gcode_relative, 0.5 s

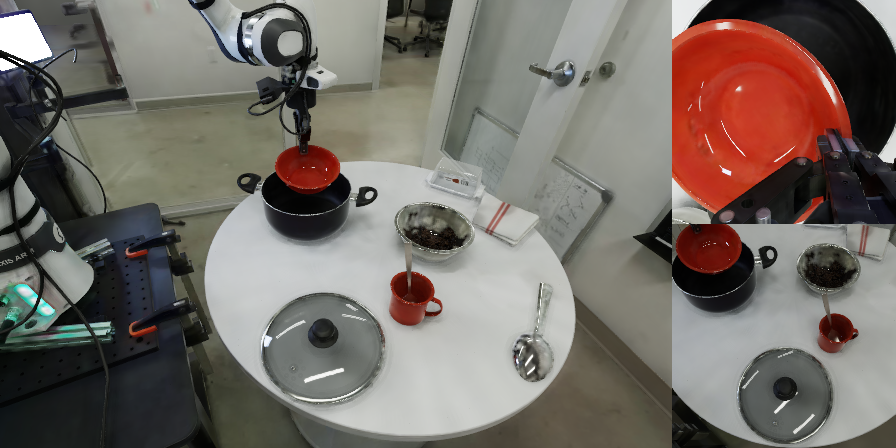R 572 219 197, -2 -8 -100, 22 97 -8, 4. Camera 259 -576 649, 36 68 -64, 90 -44 3

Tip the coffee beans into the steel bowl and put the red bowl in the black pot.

G91 G1 X3.0 Y-0.6 Z-35.0 A0.0 B0.0 C0.0 S0.4
